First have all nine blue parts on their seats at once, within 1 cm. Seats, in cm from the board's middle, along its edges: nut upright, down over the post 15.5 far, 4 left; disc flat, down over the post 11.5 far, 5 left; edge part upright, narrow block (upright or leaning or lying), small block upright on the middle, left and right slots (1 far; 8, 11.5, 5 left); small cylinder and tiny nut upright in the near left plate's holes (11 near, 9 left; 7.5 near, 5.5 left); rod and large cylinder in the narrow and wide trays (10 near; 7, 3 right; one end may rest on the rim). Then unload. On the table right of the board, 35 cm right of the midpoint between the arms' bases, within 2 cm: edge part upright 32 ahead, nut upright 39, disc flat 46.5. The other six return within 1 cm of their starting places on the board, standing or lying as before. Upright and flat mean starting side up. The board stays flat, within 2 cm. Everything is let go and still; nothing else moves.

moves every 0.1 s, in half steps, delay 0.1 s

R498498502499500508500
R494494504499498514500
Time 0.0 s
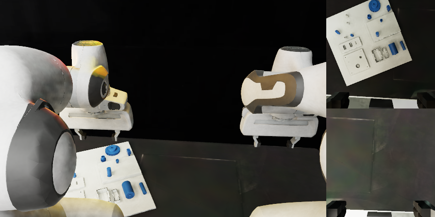C533 R581644425499600496600501497078e576556312 L454641427499600499600501498078e451557312

R489486511497496532500
R481480516496492550500
R476472522493490571500
R472468530490488583500
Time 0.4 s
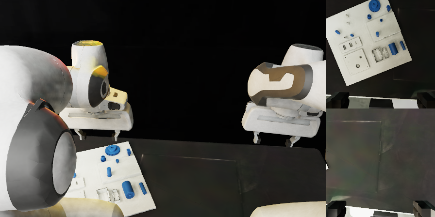C533 R580642425484599497599516498078e578556313 L454641427499600499600501498078e451557312

R471464538489486591500
R471464544488484597500
R470464549488484599500
R472464552490484601500
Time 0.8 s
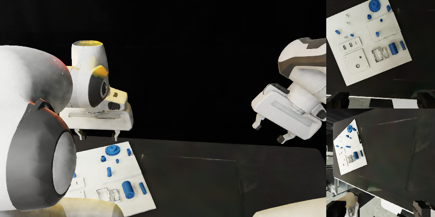C533 R575635428441580492580559502078e586554320 L454641427499600499600501498078e451557312

R474466554491484595500
R478470554491484591500
R482474550492486581500
R484480547493488571500
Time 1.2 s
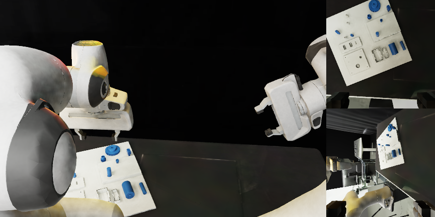C533 R571627432410541484541591503078e589551339 L454641427499600499600501498078e451557312

R489490541496490554500
R493494533497492540500
R496498524500496524500
R497498518501498514500
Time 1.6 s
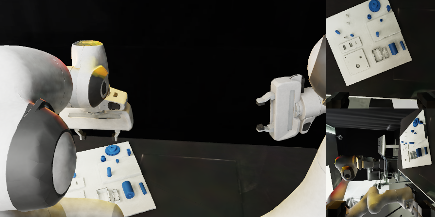C533 R569625436403514478515599501078e587551356 L454641427499600499600501498078e451557312

R499496512503500508500
R499494508502500506500
R499496508502500506500
R498496506502500506500
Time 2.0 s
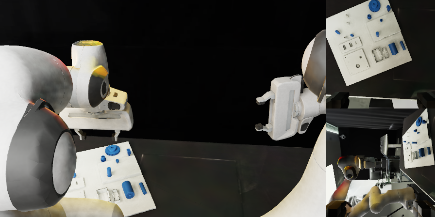C533 R569625437403512478512599501078e586552359 L454641427499600499600501498078e451557312

R498500506
R498502506
R500504504
R500504504
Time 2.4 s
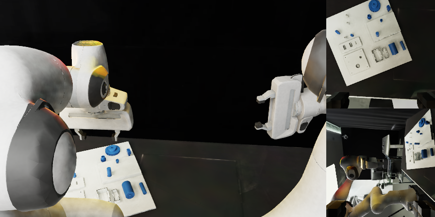C533 R569624438403510478510599503078e586552360 L454641427499600499600501498078e451557312

R500504502
hold
hold
hold
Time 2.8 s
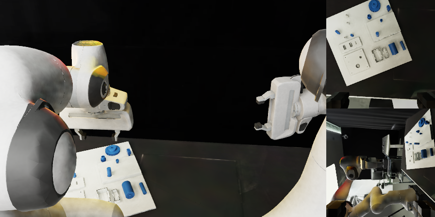C533 R569625438403510478510599502078e586552361 L454641427499600499600501498078e451557312

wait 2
R506480500
R514462501500498500500
R530420504500494500500
R545384507498492498500
R561344507498490496500
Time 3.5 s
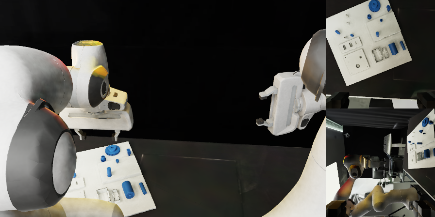C533 R571619439403509475508600504078e586552361 L454641427499600499600501498078e451557312

R571318507498488494500
R577304506498488494500
R577300506498488494500
R571318507497488492500
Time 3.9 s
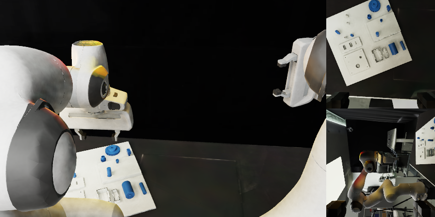C533 R580593441405508468506600505078e587552360 L454641427499600499600501498078e451557312

R567338511495488492500
R553382516495490492500
R544420521493494492500
R528464520493496492500
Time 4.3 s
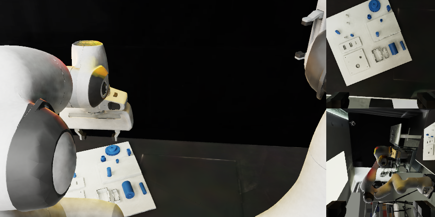C533 R589568440408509463507600507078e588553362 L454641427499600499600501498078e451557312

R519488515492500495500
R513498509494500496500
R512498503494502498500
R512494499494504498500
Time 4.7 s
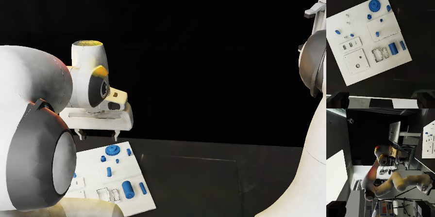C533 R590565442409510460508599506078e588554367 L454641427499600499600501498078e451557312

R512494499496504498500
R512494499
R506494500
hold
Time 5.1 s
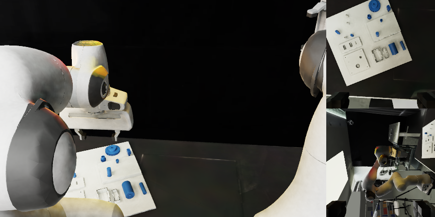C533 R592565442408510462509599505078e588554367 L454641427499600499600501498078e451557312

R496500500
R494502500
R496502500
hold
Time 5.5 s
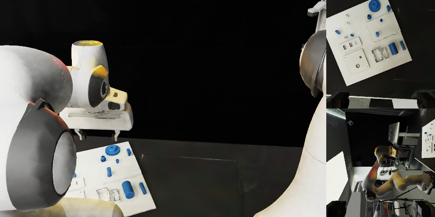C533 R592564442408510461509599504078e589554367 L454641427499600499600501498078e451557312

hold
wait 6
L496508520
L489516541
L480536578500494500500
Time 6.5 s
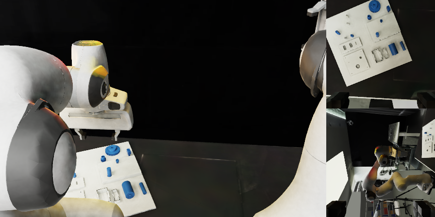C533 R592564442408510461509599504078e589554367 L454641428499600500600501498078e451556314

L470556607496490500500
L462584635494482500500
L458604652492476501500
L458620658490470501500
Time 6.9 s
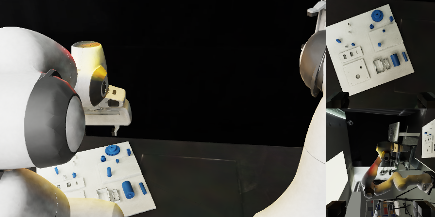C533 R592564442408510461509599504078e589554367 L451647440500600503600500503078e451552328

L458630658490466501500
L462636651492464501500
L461638647494464500500
L465640637496466500500
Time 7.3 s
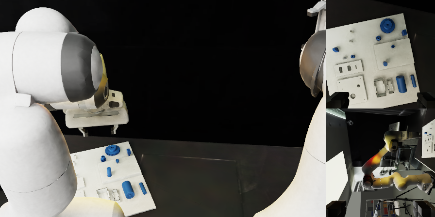C533 R592565442408510461509600504078e589554367 L446663461500600501598500518078e451551359

L466640631496468500500
L471632615498474498500
L474624600498480498500
L480604578498486498500
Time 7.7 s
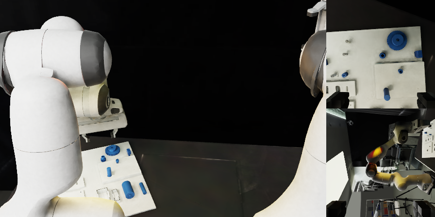C533 R592565442408510461509600504078e589554367 L442682478499600500595501531078e449559385

L485584559498490498500
L491552539500494498500
L496528524500494498500
L497512514500494498500
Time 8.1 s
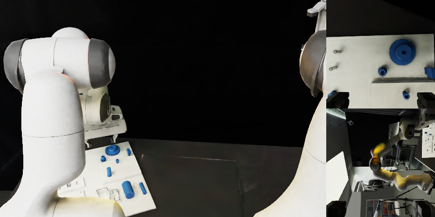C533 R592565442408510461509600504078e589554367 L440694486499600499594501533078e448567397

L499504508500494498500
L498504504500494498500
L498506502500494498500
L498506502
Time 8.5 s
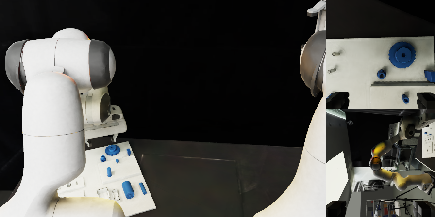C533 R592565442408510461509600504078e589554367 L440694487499600500594501534078e448568398

L498506502
L498506502
L500506502
L500504502
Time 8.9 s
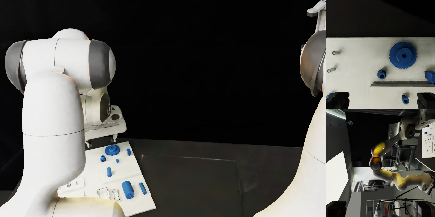C533 R592565442408510461509600504078e589554367 L439695487500600500593500536078e448568398

hold
hold
hold
hold
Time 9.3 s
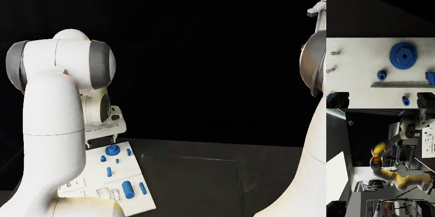C533 R592565442408510461509600504078e589554367 L439695487500600500593500536078e448569399

hold
L500516500500500500466
L500534500500500500466
L500556502500500500481
L498574504
L498578504500500500506
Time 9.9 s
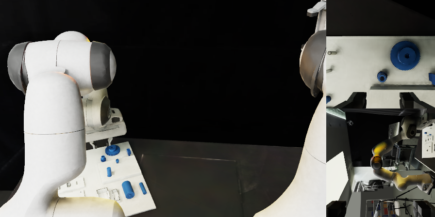C533 R592565442408510461509600504078e589554367 L439699487500600499593501536042e448571401

L498574506
L499558508
L499544510
L499528508
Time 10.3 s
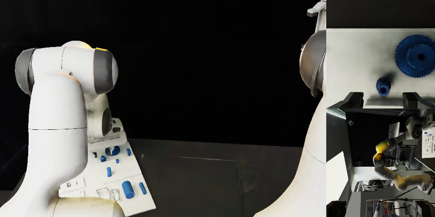C533 R592565442408510461509600504078e589554367 L439710487499600499593501536045e448576407

L499518508
L500508506
L500502504
hold
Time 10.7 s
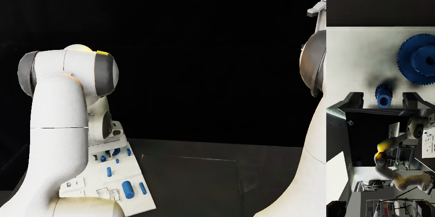C533 R592565442408510461509600504078e589554367 L439713487499600499593501536045e448579409

hold
hold
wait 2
L502500500502502498492
L502500500502502498492
